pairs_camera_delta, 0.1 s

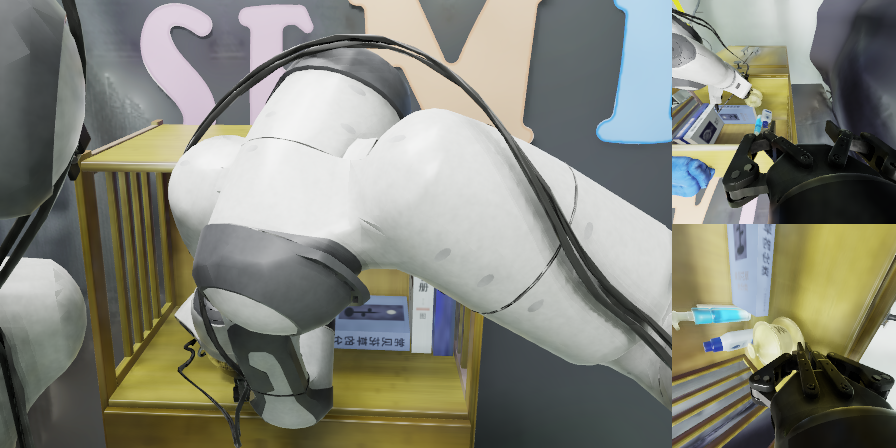R -148 243 1058, -5 46 89, 10 88 -46, 7. L -371 -60 812, 2 72 70, -100 -3 5, 88. Camera 566, 0 -96 -29

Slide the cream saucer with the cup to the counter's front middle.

R: position x=+51 y=-4 z=-25 rotation rx=-0.8 ry=+6.0 rz=+4.2 grip=-7 | L: position x=+0 y=+0 z=+0 rotation rx=-0.1 ry=+0.0 rz=+0.0 grip=-1
